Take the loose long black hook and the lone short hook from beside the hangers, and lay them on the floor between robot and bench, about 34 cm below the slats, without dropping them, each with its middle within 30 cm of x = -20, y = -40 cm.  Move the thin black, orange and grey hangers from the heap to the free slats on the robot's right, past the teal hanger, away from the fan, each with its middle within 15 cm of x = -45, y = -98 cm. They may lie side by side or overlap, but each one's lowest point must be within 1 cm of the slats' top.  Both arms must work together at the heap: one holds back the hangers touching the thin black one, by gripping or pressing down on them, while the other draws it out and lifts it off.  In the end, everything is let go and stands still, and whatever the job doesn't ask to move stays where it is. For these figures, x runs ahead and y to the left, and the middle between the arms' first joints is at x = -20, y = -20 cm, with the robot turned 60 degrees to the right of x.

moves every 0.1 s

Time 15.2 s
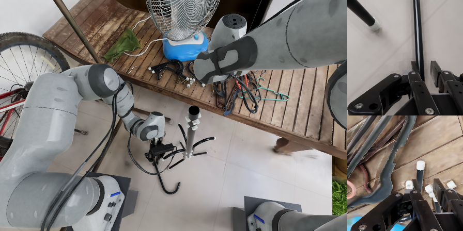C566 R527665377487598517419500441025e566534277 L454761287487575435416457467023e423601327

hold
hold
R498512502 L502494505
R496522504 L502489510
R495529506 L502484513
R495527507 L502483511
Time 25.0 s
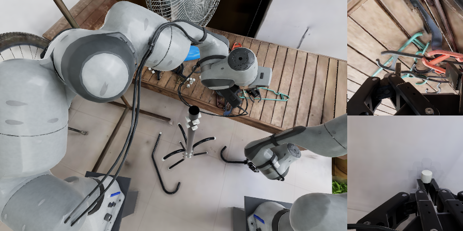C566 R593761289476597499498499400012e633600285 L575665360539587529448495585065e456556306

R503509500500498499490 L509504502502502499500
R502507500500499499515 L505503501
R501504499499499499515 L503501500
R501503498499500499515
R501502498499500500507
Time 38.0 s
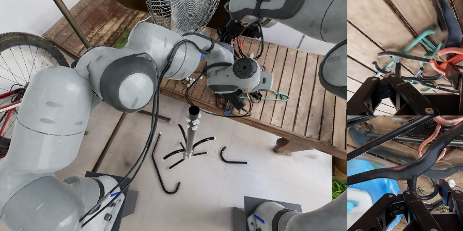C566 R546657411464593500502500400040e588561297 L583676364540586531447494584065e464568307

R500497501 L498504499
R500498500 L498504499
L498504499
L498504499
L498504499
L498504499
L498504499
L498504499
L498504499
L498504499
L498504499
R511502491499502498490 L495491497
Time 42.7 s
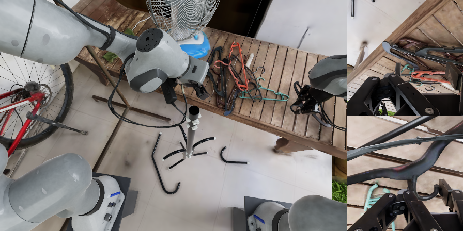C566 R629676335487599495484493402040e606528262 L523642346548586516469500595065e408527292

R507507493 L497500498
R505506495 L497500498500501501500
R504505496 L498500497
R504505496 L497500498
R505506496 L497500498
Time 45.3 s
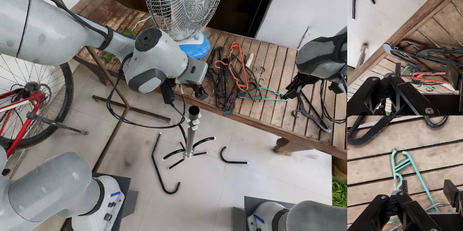C566 R616665350490599500445494417054e598525263 L521642345548587516470499595065e407527292

R480496524499518498489
R479496525499518497489
R479497525499518497484
R478497526498518498493
R479498525498518498483
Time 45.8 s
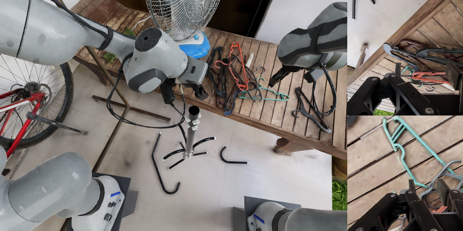C566 R604663364494600500418495443034e593528269 L521642345548587516470499595065e407527292

R480498525498518498489
R478499526499518498491
R478500526499518498500
R479501526498518498500
R479502526498518498500
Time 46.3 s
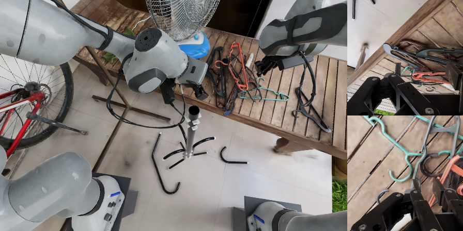C566 R592662377497600499404497474024e588533276 L521642345548587516470499595065e407527292

R488501516499510499500
R490502513499508499500
R490502513499510499500
R485503517499510500500
R490504511499506500500
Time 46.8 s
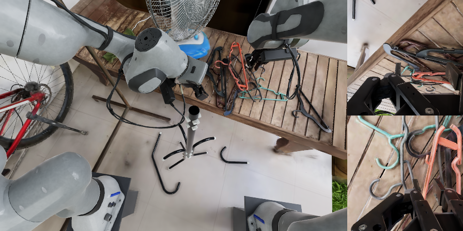C566 R586663384498600498401498490024e585537282 L521642345548587516470499595065e407527292

R497503507499504500500
R496503507499505500500
R490504509500504501500
R492504507500503501500
R496503506500503501500
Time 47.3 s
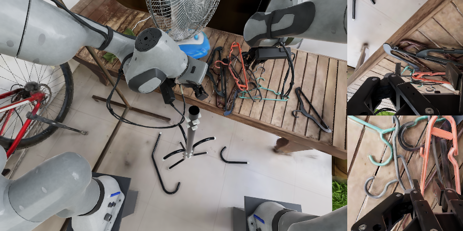C566 R583664388498600498400497497024e583540284 L521642345548587516470499595065e407527292

R496502506499504500500
R494503506499504500500
R495503506
R497502503
hold
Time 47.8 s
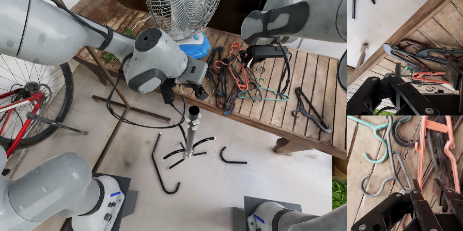C566 R582665390498600497400498501024e583543286 L521642345548587516470499595065e407527292

hold
hold
R499509499500501501500
R498518498499501502500
R498524498
R499522500
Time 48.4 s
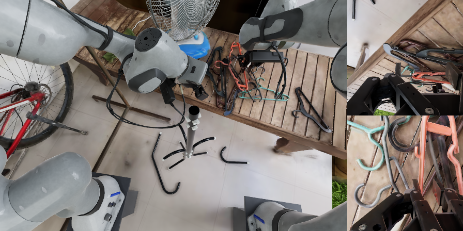C566 R581672389496600495400496503024e583545288 L521642345548587516470499595065e407527292

R499515501
R499511500
R499508501
R499506501
R499504501501500500475
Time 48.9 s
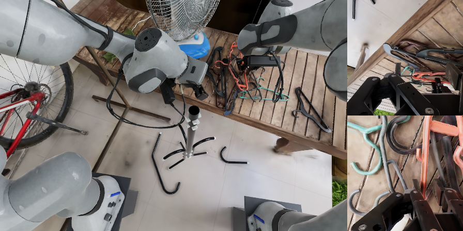C566 R581677389496600496400496503023e583548290 L521642345548587516470499595065e407527292

R499503501501500500475
R500502500500500500478
R500501500500500500486
R500501500500500500486
R500501500500500500486
R500494500
R500486500
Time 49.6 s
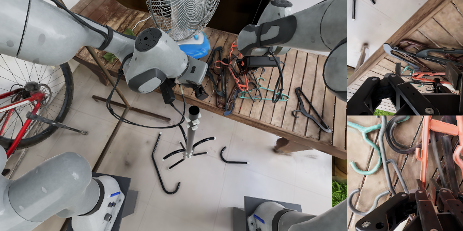C566 R581676389496600496400496502013e583547290 L521642345548587516470499595065e407527292

R500467500
R500454499
R500469498
R500492498
R500509499
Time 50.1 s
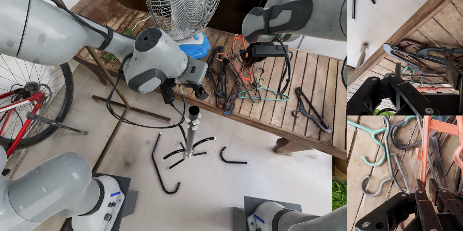C566 R581663389496600496400496502013e582541285 L521642345548587516470499595065e407527292

R500504501
R500497501
R500498500
hold
hold
R513499496501499500490
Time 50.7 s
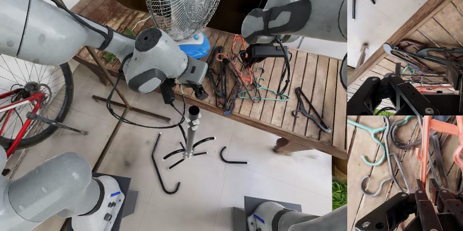C566 R581664389496600496400496502013e583541285 L521642345548587516470499595065e407527292

R526498491502499501490
R534497488503499501490
R532497488
R527498489502499501490
R529499489
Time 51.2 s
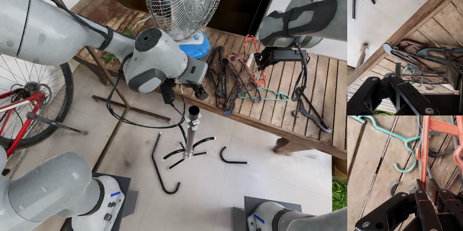C566 R595663384495600499400495501013e587538282 L521642345548587516470499595065e407527292

R532498488503499501490
R530498489
R528499489
R529500489501499501490
R531500490
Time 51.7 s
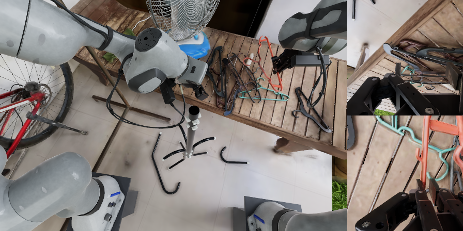C566 R614663378494600502400494500013e593535278 L521642345548587516470499595065e407527292

R531500489
R529500490
R529501490
R530502489500499501490
R530503490
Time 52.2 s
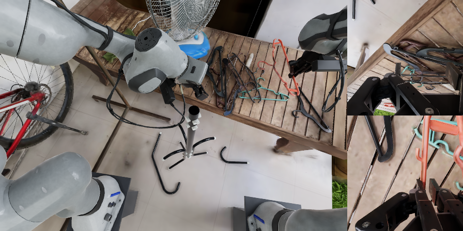C566 R628663373494600502400494499013e598535276 L521642345548587516470499595065e407527292

R529505491
R529506492
R530507491499499500490
R531508491
R529510492499499499490
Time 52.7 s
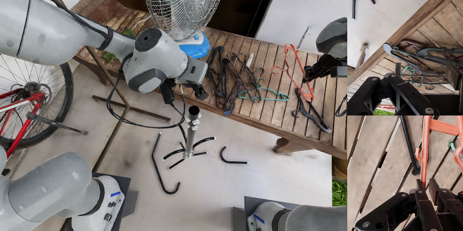C566 R646667367494600501400494498013e605537276 L521642345548587516470499595065e407527292

R529511492
R529513492499499499490
R529514492499498499490
R526515494499498498490
R520513496
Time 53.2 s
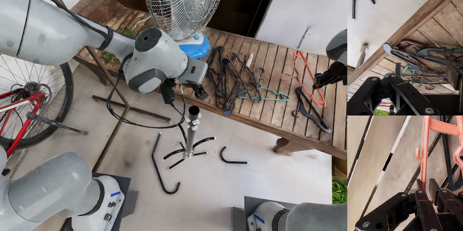C566 R660674362496600499400496496013e610542278 L521642345548587516470499595065e407527292

R516510497500500498490
R510505498
R508505499
R507505499500499499490
R509507498
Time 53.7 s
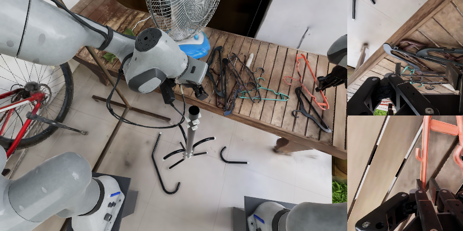C566 R665677361498600499400498496013e612544279 L521642345548587516470499595065e407527292

R508506498
R506504499
R506504500501499499490
R507505499
R505504499
